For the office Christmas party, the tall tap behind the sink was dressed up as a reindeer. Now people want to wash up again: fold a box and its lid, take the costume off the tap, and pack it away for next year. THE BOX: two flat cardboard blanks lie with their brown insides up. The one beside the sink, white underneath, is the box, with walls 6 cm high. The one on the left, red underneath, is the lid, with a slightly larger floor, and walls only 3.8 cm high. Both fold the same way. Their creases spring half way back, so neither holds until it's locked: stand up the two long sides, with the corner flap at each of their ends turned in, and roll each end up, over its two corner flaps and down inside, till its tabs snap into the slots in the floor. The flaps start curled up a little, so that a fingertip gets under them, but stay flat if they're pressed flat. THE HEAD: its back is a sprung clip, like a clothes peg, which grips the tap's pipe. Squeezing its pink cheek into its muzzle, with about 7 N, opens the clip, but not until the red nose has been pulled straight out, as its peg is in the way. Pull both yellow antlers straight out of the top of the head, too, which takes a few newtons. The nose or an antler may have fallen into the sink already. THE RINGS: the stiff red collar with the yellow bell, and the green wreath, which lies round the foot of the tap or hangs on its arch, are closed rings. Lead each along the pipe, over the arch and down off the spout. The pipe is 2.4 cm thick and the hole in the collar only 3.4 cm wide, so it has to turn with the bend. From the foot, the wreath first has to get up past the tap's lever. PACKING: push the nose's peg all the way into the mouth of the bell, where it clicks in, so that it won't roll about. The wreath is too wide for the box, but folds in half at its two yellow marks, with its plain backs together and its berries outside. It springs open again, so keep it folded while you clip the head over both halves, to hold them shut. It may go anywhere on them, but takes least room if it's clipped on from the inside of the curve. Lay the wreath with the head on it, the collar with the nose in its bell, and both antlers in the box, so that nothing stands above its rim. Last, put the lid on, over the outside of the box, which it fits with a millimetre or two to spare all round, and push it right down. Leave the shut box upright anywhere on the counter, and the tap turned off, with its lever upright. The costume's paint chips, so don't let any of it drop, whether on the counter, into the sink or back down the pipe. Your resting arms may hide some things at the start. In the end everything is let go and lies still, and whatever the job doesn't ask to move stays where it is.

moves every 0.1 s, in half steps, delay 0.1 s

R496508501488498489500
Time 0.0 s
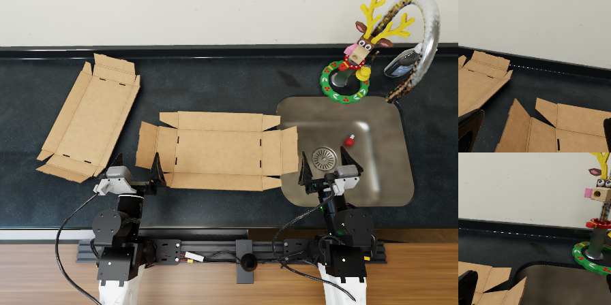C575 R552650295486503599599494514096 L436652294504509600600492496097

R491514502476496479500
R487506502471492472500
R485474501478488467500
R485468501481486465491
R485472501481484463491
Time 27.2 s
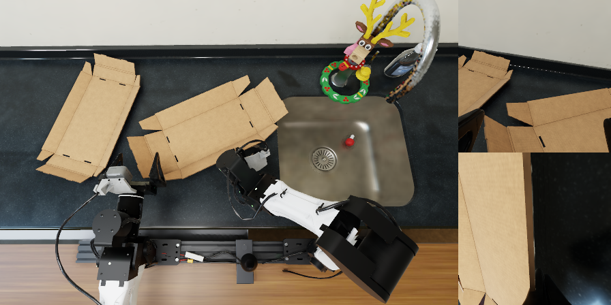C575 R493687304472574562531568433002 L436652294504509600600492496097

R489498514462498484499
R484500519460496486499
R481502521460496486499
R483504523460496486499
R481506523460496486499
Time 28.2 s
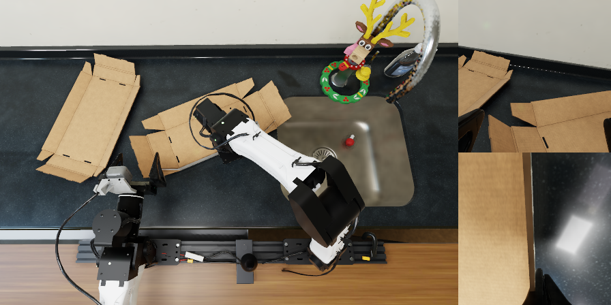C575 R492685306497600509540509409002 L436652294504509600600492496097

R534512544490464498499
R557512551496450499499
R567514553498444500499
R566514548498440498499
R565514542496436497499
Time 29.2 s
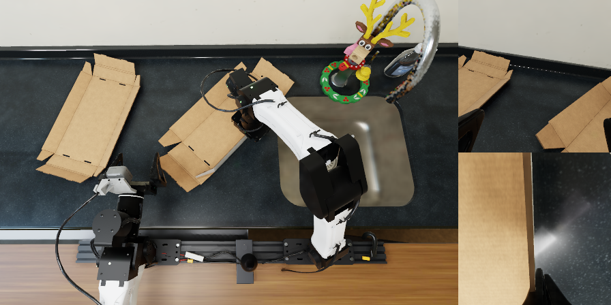C575 R510685319499600501575501434002 L436652294504509600600492496097

R521512527500470498499
R519512528500474498499
R520512531500474498499
R520514531500476498499
R518514530500478498499
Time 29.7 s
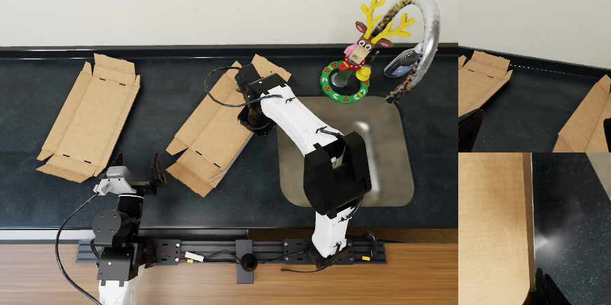C575 R514685322499600500583501444002 L436652294504509600600492496097

R519514528499478496499
R519514528499478496499
R515514526501482496499
R512516521501486496499
R509516518501490496499
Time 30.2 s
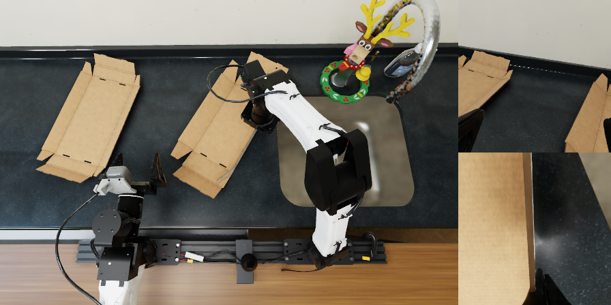C575 R517685324498600500587502451002 L436652294504509600600492496097

R509516516499492496499
R509516516499492496499
R509516516499492496499
R507516518501492496499
R507516518501492496499
R507516516499492496499
R507516516499492496499
R507516516499492496499
R507516518501492496499
R507516518501492496499
R507516516499492496499
R507516516499492496499
R507516516499492496499
R507516518501492496499
R507516518501492496499
R507516516499492496499
R507516516499492496499
R507516516501492496499
R507516518501492496499
R507516516499492496499
R507516516499492496499
R507516516499492496499
R507516518501492496499
R507516518501492496499
R507516516499492496499
R507516516499492496499
R507516516501492496499
R507516518501492496499
R507516516499492496499
R507516516499492496499
R507516516499492496499
R507516518501492496499 L521500498486508497500
R507516518501492496499 L541502498475516493500
R508516512499494496499 L558494498467522493493
R508516512499494496499 L558480496467522491493
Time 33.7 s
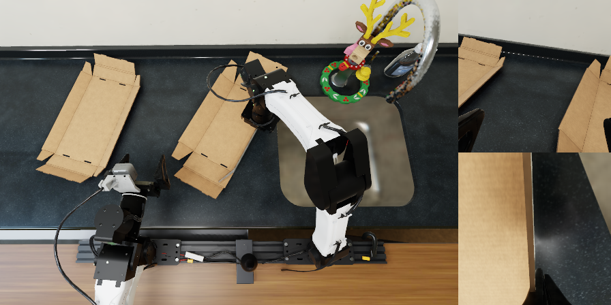C575 R517685324498600500588502452002 L440655294511520597599491491095

R508516512501494496499 L558480496467520493482
R508516512 L560480496466518495485
R508516512 L564484497466518497479
R508516512 L562486496465516499486
R508516512 L562486494467514503479
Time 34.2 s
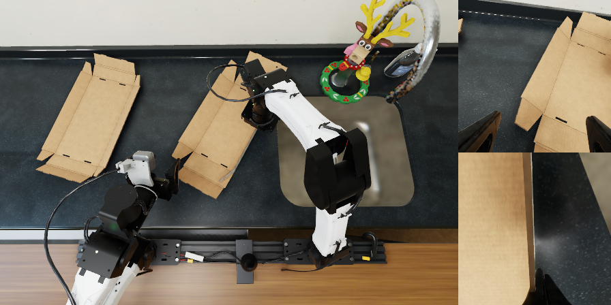C575 R517685324498600500588501453002 L454655291528547584596484477066

R508516512 L567486493466514505485
R508516512 L569488494468514508479
R508516510 L569490492469514510486
R508516510 L572494488471514514479
R509516508 L575494485470514516485
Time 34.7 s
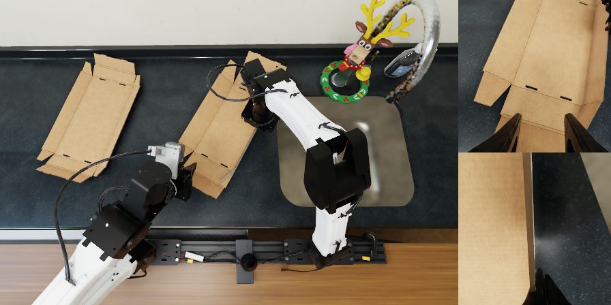C575 R517685325498600500589502453002 L469657288534572561593484467032

R509516508 L575498483474512519480
R509516508 L576502479476512519487
R509516508 L551494488487506512495
R507516507 L549500488489506514493
R509516508 L550504484488506518493
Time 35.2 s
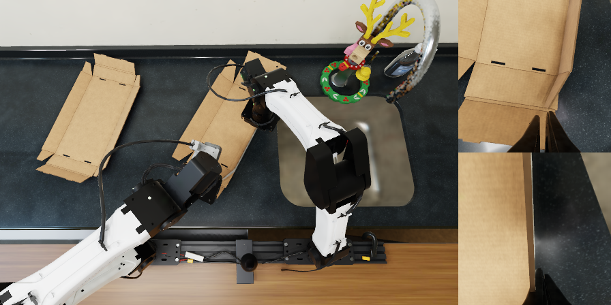C575 R517685325498600500589502454002 L483660282528587540590490458004

R509516508 L552508484489508516500
R509516508 L540514492493504513500
R509516508 L529516498498502510500
R507516506 L524518501498502508500
R509516508 L520514502501500506500
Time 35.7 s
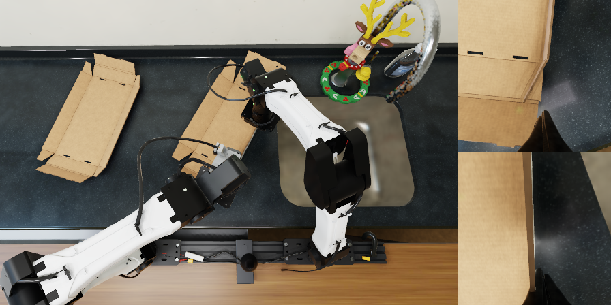C575 R517685325498600500589502454002 L491666278519594529588496453000

R509516506 L521508506502500502500
R507516507 L521504506504500503500
R507516506 L521504506
R509516506 L521504506504502503500
R509516506 L519504508
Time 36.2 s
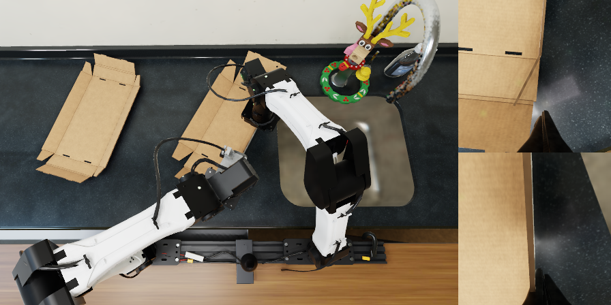C575 R517685325498600500589502454002 L494670277516595527588498452000

R507516506 L517500508504502501500
R507516506 L515496507
R509516506 L513492509
R509516508 L511492508
R507516506 L511490508
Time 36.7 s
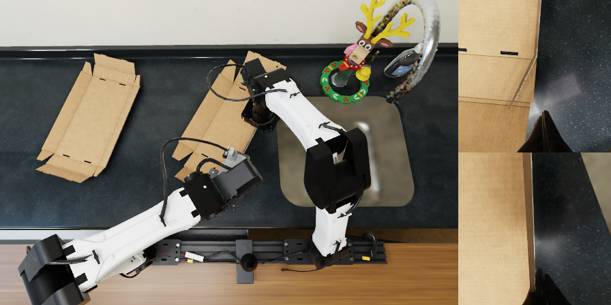C575 R517685325498600500589502454002 L495671277516595526588499452000

R507516506 L511492508
R509516506 L511490508
R509516506 L511490508
R507516506 L511492508
R507516506 L511492508
R509516506 L511492508
R509516506 L511492508
R507516506 L511492508
R507516506 L507492506
R509516506 L504494503
R509516506
R507516507
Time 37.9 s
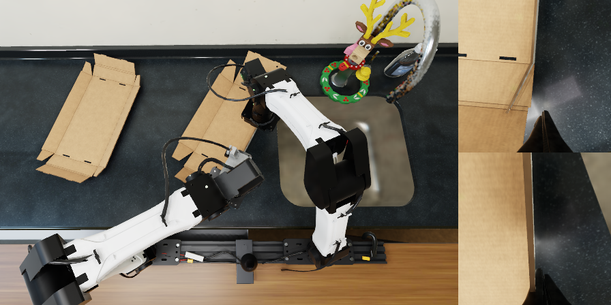C575 R517685325498600500589502454002 L496670278516595528587499451000

R507516506
R507516506 L505514503500498500500
R507516506 L511530506500496500500
R509516506 L507552506
R509516506 L494570499497496505500
R507516506 L480586490494498507500
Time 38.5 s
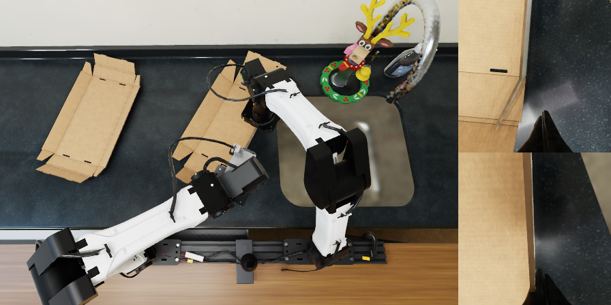C575 R517685325498600500589502454002 L500673281519593531588497452000

R509516506 L474592487494498509500
R509516506 L468564489494498509500
R507516506 L463534492494498509500
R507516506 L454516505495498505500
R509516506 L444514513495498505500
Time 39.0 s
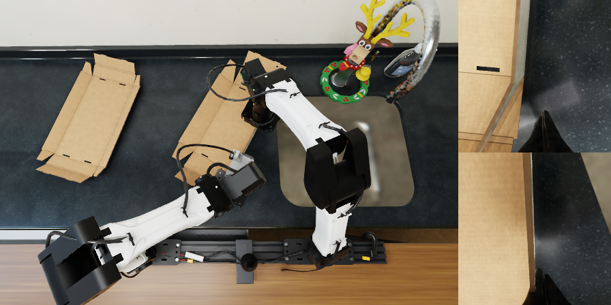C575 R517685325498600500589502454002 L499683281518594530588499453000

R509516506 L437510518
R507516506 L441504517
R507516506 L460504526498506500500
R509516506 L476506538498506500500
R509516506 L491508545496506501500
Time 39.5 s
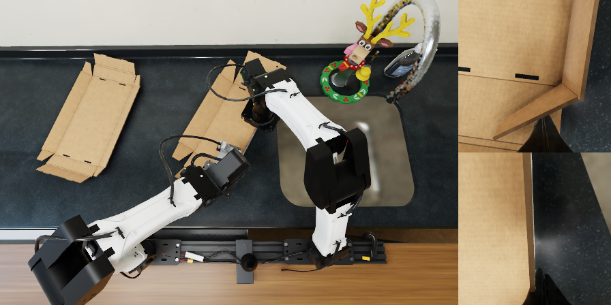C575 R517685325498600500589502454002 L490683287516594530589500455000

R507516506 L499508553496506501500
R507516506 L505504538
R509516506 L501500516
R507516506 L497474504
R507516506 L495448503
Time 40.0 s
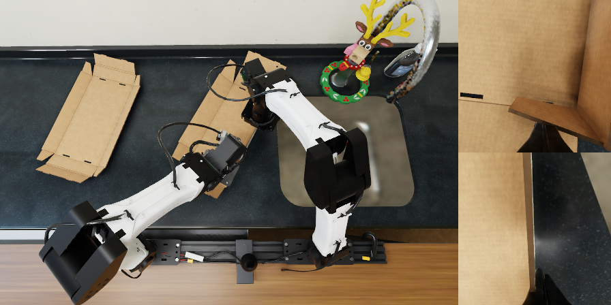C575 R517685325498600500589502454002 L490684294514595529588501453000

R509516506 L494428501
R509516508 L495412503502500492500
R509516506 L495416503504502491500
R507516506 L493426503504502489500
R507516506 L468456489506510481519
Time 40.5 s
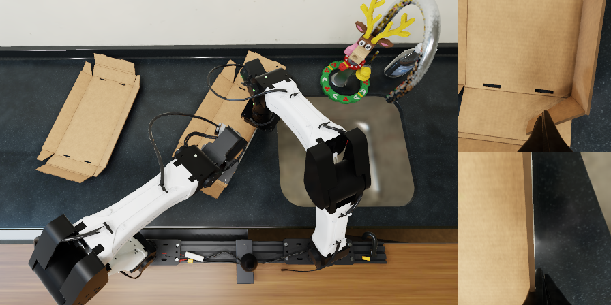C575 R517685325498600500589502454002 L489672294514595528588501453000

R509516506 L447476479510516471519
R507516506 L424500462511524468533
R507516506 L421518447507532467520
R509516506 L450522453503530476510
R509516506 L459522451503534474520
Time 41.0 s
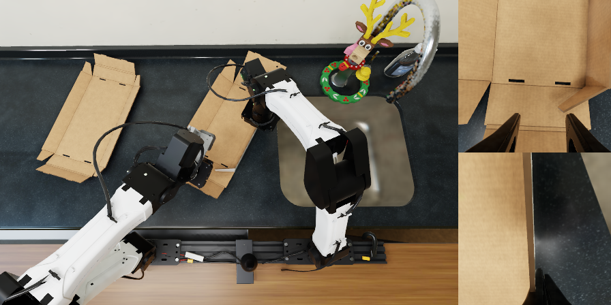C575 R517685325498600500589502454002 L474668291533587537584490447038

R507516506 L453522452506536469520
R507516506 L460520455505530475510
R509516506 L469512453510536469520
R509516506 L463514450512540464520
R509516506 L471514453508534469510
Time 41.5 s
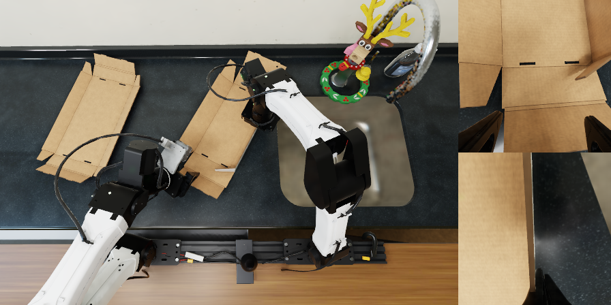C575 R517685325498600500589502454002 L463670288548579537578482439072

R507516506 L481510451515540468520
R507516506 L479508453519540465520
R509516506 L484510458518534471510
R507516506 L504514472528532481500
R507516506 L515522479534526493500
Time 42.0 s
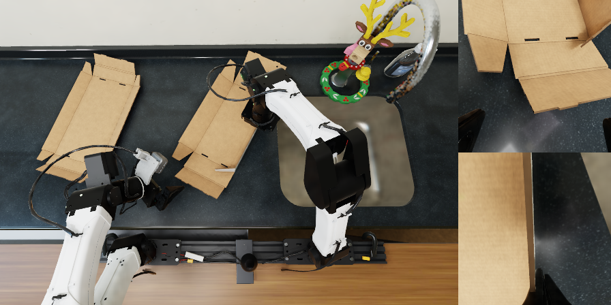C575 R517685325498600500589502454002 L453674282564570533565476428096

R509516506 L514530482533516501500
R509516506 L512530482527510506500
R507516506 L511528484520506504500
R507516506 L510524482508504502500
R509516506 L510526480504504501500
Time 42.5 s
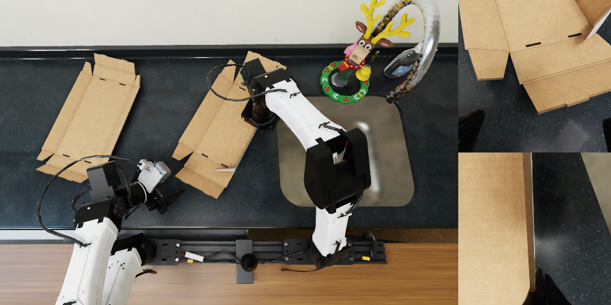C575 R517685325498600500589502454002 L453678282562566543562494421096

R507516506 L510526484506504501500
R507516506 L510528484507504504500
R507516506 L510530482507504504500
R507516506 L508530481507502504500
R509516506 L508524481
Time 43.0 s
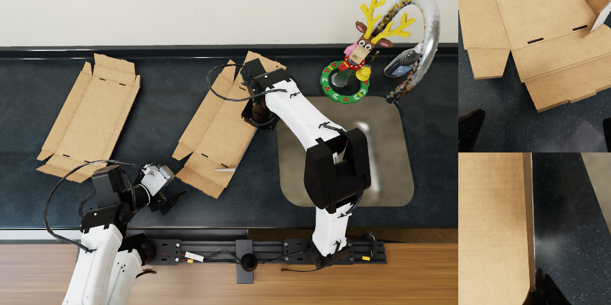C575 R517685325498600500589502454002 L453681282559566548560504420096

R507516506 L508518481
R507516506 L508514483
R509516506 L510514484497502495500
R509516506 L510514484497502493500
R507516506 L510512482497502493500
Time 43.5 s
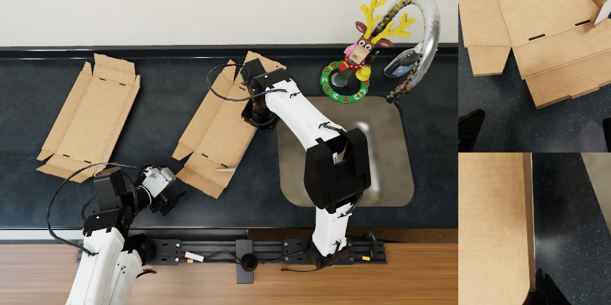C575 R517685325498600500589502454002 L453682282557566549560507421096

R507516506 L510512482495502493500
R509516506 L510512482495502493500
R509516506 L510512482495502493500
R507516506 L510512482495502493500
R507516506 L510512482495502493500
R507516506 L510512482495502493500
R509516506 L510512482495502493500
R509516506 L509508486497502493500
R507516506 L508504491
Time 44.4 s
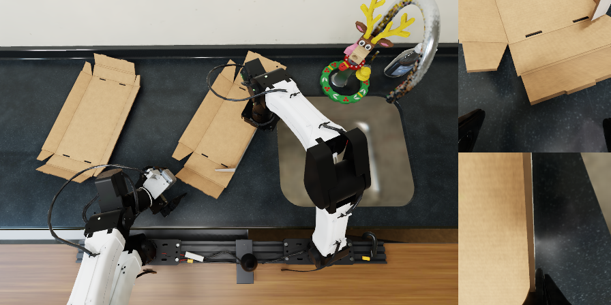C575 R517685325498600500589502454002 L453684281558566548560506420096

R507516506 L505500495
R507516506 L505500497
R507516506 L505500497
R509516506 L503500496
R507516506 L503500496
R507516506 L503500496
R509516506 L505500497
R509516506 L505500497
R507516506 L503500496
R507516506
R509516506
R507516506 L502516498
R507516506 L502530498501502494500
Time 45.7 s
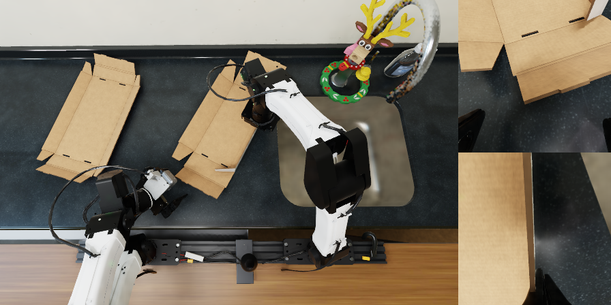C575 R517685325498600500589502454002 L454684280559565548560505420096

R509516506 L500540498501502494500
R507516506 L499546494500500492500
R507516506 L499530494
R509516506 L502514492
R509516506 L508502510504504501500
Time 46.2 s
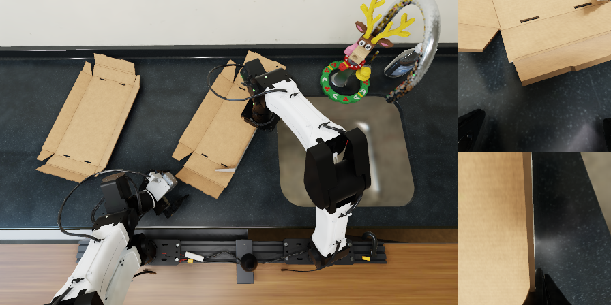C575 R517685325498600500589502454002 L453691280560563548561503420096

R507516506 L513496527509504504500
R507516506 L516500532509504506500
R507516506 L514506531505500507500
R507516506 L512508531502496509500
R509516506 L511506535502496509500
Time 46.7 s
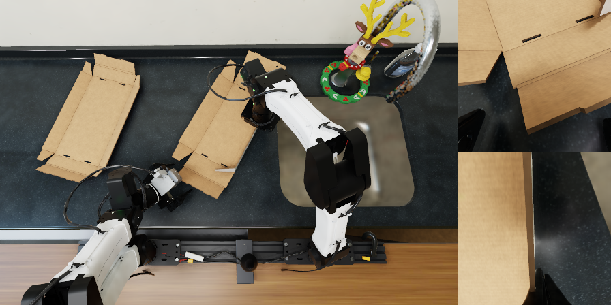C575 R517685325498600500589502454002 L457690286561560551556512418096

R507516506 L508504538504496511500
R507516506 L508502542506496511500
R507516506 L504494542500496512500
R509516506 L499488536493496513500
R507516506 L496480538491496513500
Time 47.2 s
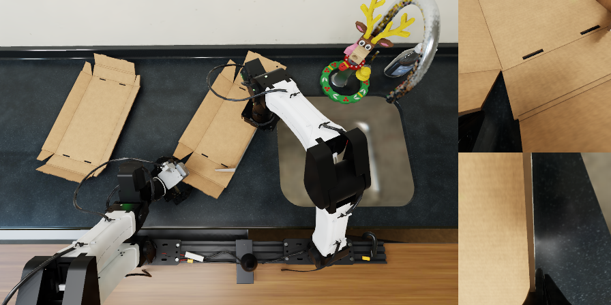C575 R517685325498600500589502454002 L460691290561562550554514417096

R507516506 L498470540496498511500
R507516506 L503464544497500514500
R509516506 L505464544499502516500
R507516506 L507462546499502516500
R507516506 L507464546499500516500
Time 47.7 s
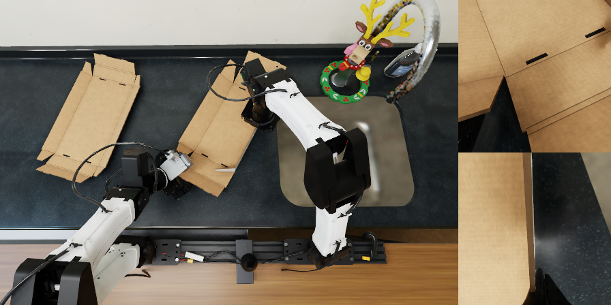C575 R517685325498600500589502454002 L462688293557571541552508415096

R509516506 L491476545496494520500
R509516506 L475486544494490521500
R507516506 L463492543493486523500
R507516506 L457494542493486523500
R507516506 L455494540493486523500
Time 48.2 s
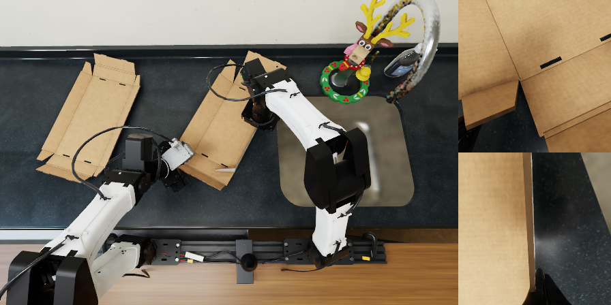C575 R517685325498600500589502454002 L459686297547581534554505416096

R507516506 L455492540494486521500
R507516506 L462492537498488520500
R507516506 L472496535490496518500
R507516506 L481502531480502516500
R507516506 L487504532475508513500
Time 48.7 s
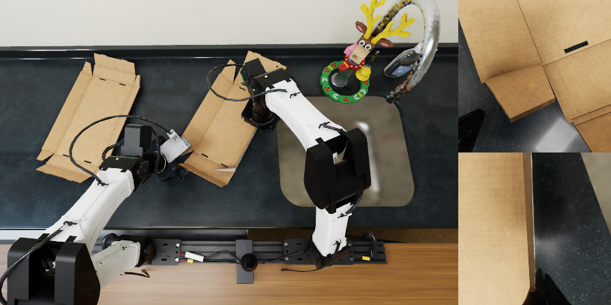C575 R517685325498600500589502454002 L455686299537590524557499418096

R507516506 L489504532475510513500
R507516506 L491504533475512511500
R507516506 L494506531477514512500
R507516506 L494504529488510510500
R507516506 L493500525499506506500
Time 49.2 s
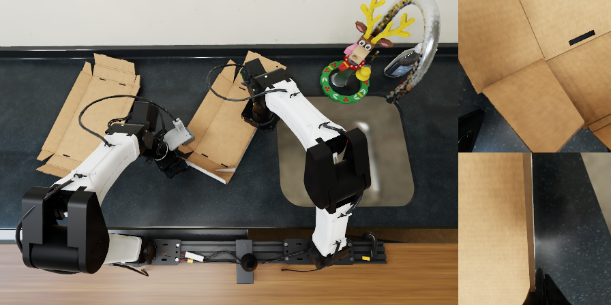C575 R517685325498600500589502454002 L454688302534594501552483417096

R507516506 L492496521505504505500
R509516506 L492496517503504505500
R509516506 L494496517503504505500
R507516506 L494498517503502505500
R507516506 L494498517503502505500
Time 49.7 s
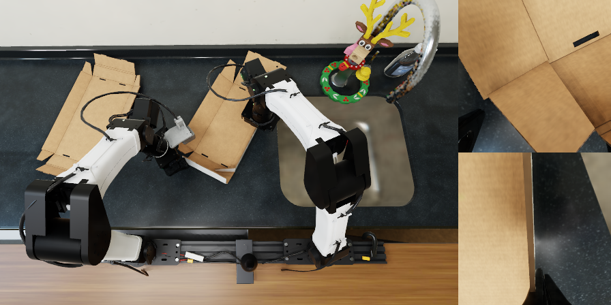C575 R517685325498600500589502454002 L454688302533594501551483416096

R509516506 L494498517
R507516506 L492498517
R507516506 L492498517
R507516506 L494498517503502505500
R507516506 L494498517503502505500
R507516506 L494498517
R507516506 L492498517
R509516506 L492498517
R507516506 L495500513
R507516506 L496500511
R507516506 L496500511
R507516506 L496500511
R509516506 L496500511
R507516506 L496500511
R507516506 L496498511
R507516506 L496498509
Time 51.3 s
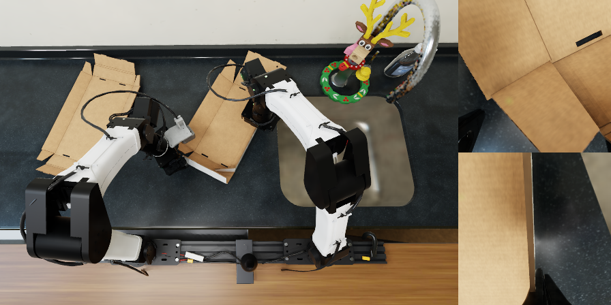C575 R517685325498600500589502454002 L454688303532595501551483416096

R509516506 L496498509
R507516506 L496498509
R507516506 L496498509
R507516506 L498498510
R509516506 L498498508
R507516506 L498500508
R507516506 L496498507
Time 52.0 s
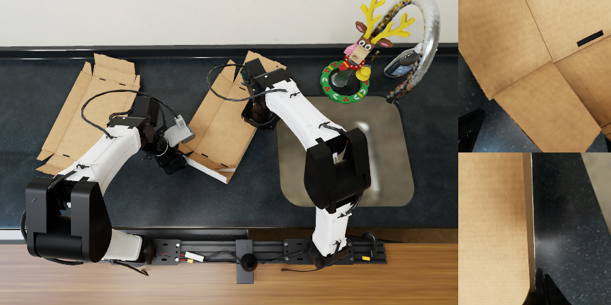C575 R517685325498600500589502454002 L454688303532595500551483416096

R509516506 L496498507
R507516506 L496500507
R507516506 L498498508
R507516506 L505502515501516504500
R507516506 L512506521498530508500
R507516506 L517504518504534509500
R507516506 L522500513513532509500
R507516506 L524492505519528508500
R507516506 L524490501519526508500
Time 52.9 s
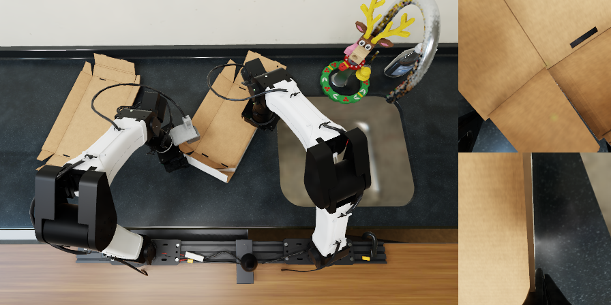C575 R517685325498600500589502454002 L456689304527596495538485409096

R507516506 L523484497523520509500
R505516503 L527482487525516507500
R505516503 L533482480526514503500
R505516503 L536482473524512501500
R505516503 L539488469511510498500
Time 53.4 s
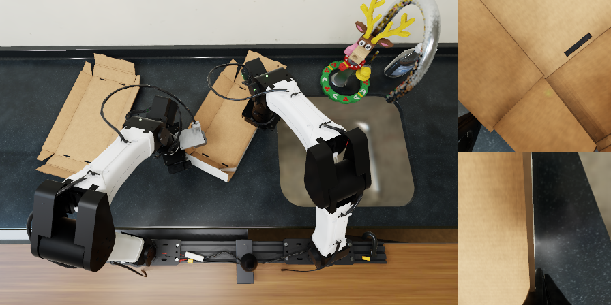C575 R517685325498600500589502454002 L458687305518598509528503404096

R505516503 L542494466501506496500
R505516503 L537502467493504494500
R504516503 L535502466491504492500
R504516503 L540504465490506490500
R504516503 L544502466490506490500
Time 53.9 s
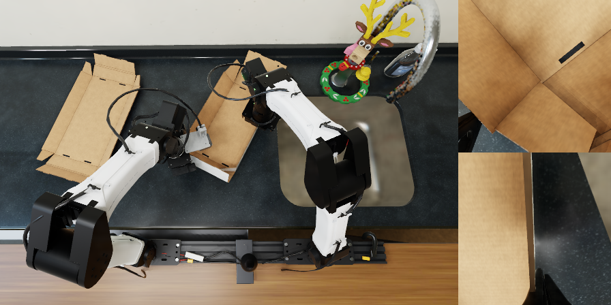C575 R517685325498600500589502454002 L460685304513598515528510405096

R504516503 L548502463488508489500
R504516503 L551502461486508487500
R504516503 L546504463486508487500
R504516503 L537506469488506487500
R504516503 L530506473488504487500
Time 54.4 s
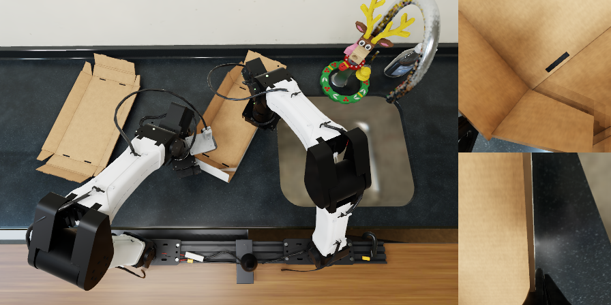C575 R517685326498600500589502455002 L464685302513598513526509404096

R504516503 L523506476490504490500
R504516503 L523506478490504490500
R504516503 L521506478492504490500
R504516503 L521506478492504490500
R504516503 L521506478491504492500
R504516503 L521506478489504492500
R504516503 L521506478491504492500
R504516503 L521506478492504490500
R504516503 L521506480491504492500
R504516503 L521506478491504492500
R504516503 L521506478491504492500
R504516503 L521506478491504492500
R504516503 L521506480491504492500
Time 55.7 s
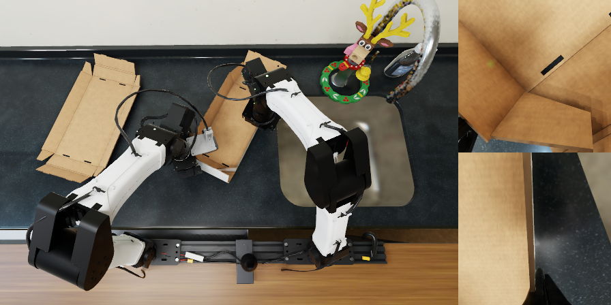C575 R517685326498600500589502455002 L465685302514598512526508404096

R504516503 L521506480491504492500
R504516503 L516506483491502492500
R504516503 L513506484493502494500
R504516503 L511506484493502494500
R504516503 L511506486493502494500
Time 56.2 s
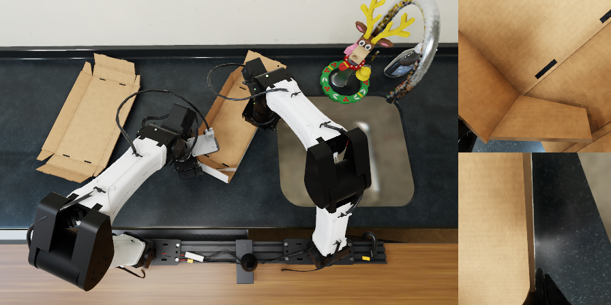C575 R517685326498600500589502455002 L466685301516598511525507404096

R504516503 L511506486493502494500
R504516503 L511506486495502495500
R504516503 L511506486495502495500
R504516503 L509506486495502495500
R504516503 L509506486493502494500
R504516503 L509506486493502496500
R504516503 L511506486495502495500
R504516503 L509506486495502495500
R504516503 L509506486495502495500
R504516503 L509506486493502496500
R504516503 L509506486493502496500
R504516503 L509506487495502495500
R504516503 L509504487495502495500
R504516503 L509504487495502495500
R504516503 L515502489487492493500
R504516503 L520498490481482492500
R504516503 L526494493477472491500
R504516503 L529490498477468491500
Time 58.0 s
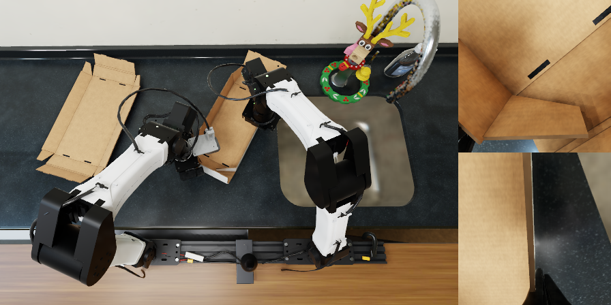C575 R517685326498600500589502455002 L467685300516599505530500405096

R504516503 L533490501476466489500
R504516503 L536488503476464487500
R504516503 L537488508480460486494
R504516503 L536488514484454487494
R504516503 L537488520486450487493
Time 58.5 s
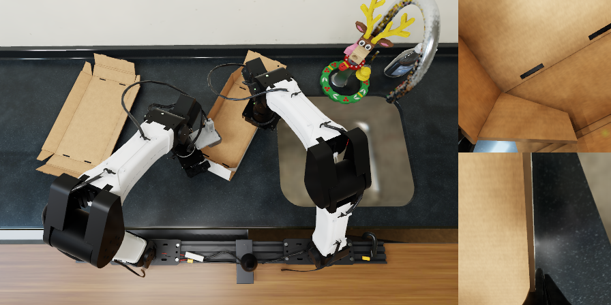C575 R517685326498600501589502455002 L469683299517598493549485414093

R502516500 L538488524486446487500
R502516500 L532484523479454485500
R502516500 L526480522468464485500
R502516500 L523476519463472480505
R502516500 L527474520464474478505
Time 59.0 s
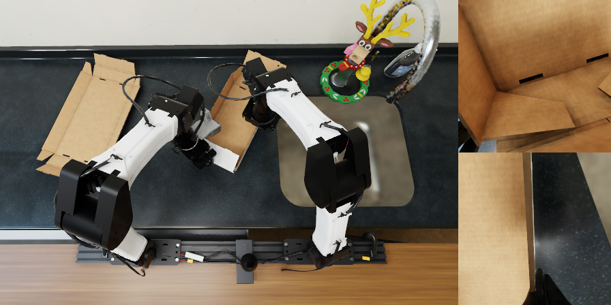C575 R517685326498600501589502455002 L472682301522596482568472433089

R502516500 L525478519480468479500
R502516500 L522486521493460484500
R502516500 L519488518498454489496
R502516500 L513490515500450492500
R502516500 L507490507499448494494
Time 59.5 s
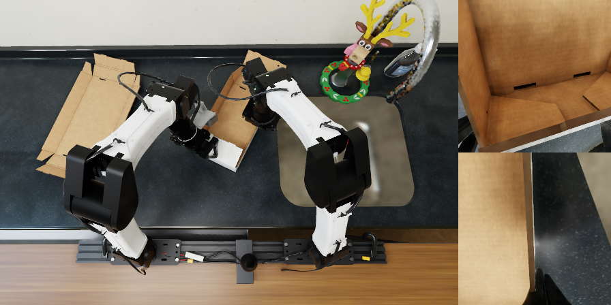C575 R517685326498600501589502455002 L475680304532592476578460452091

R502516500 L505488505499446496500
R502516500 L503490505500446500494
R502516500 L502492502499446504500
R502516500 L498494502498448508494
R502516500 L496494499498448512500
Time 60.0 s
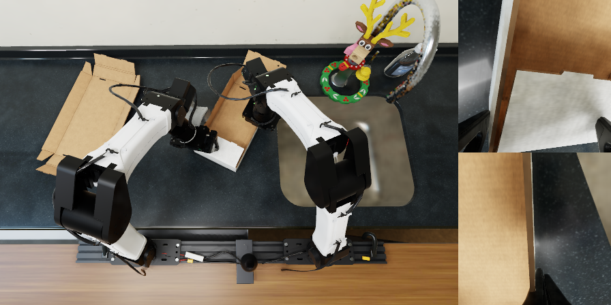C575 R517685326498600501589502455002 L475680307537593490590462479082

R502516500 L496496497499450514494
R502516500 L496498497499448514500
R502516500 L493500494499448514491
R502516500 L491502494497448516493
R502516500 L493502493495450515490
